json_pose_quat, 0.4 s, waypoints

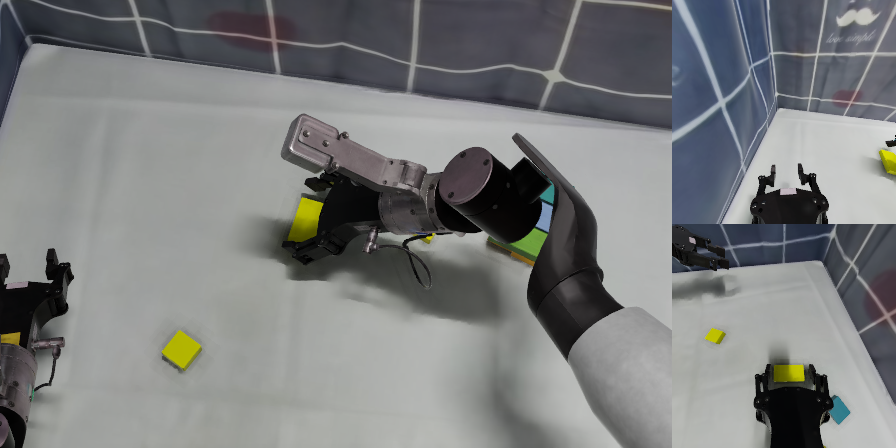R 528 119 40, 11 70 -71, 99 -15 0, 70. L 406 383 89, 83 24 -50, 27 -96 0, 42. Camera 122 20 1068, 36 6 -93, 17 -99 0
{"right": {"position": [0.528, 0.119, 0.040], "rotation": [0.249, -0.699, -0.604, -0.291], "gripper": 0.070}, "left": {"position": [0.406, 0.383, 0.089], "rotation": [0.069, -0.858, -0.120, -0.494], "gripper": 0.042}}

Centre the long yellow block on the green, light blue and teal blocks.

{"right": {"position": [0.527, 0.119, 0.023], "rotation": [0.249, -0.700, -0.603, -0.290], "gripper": 0.068}}
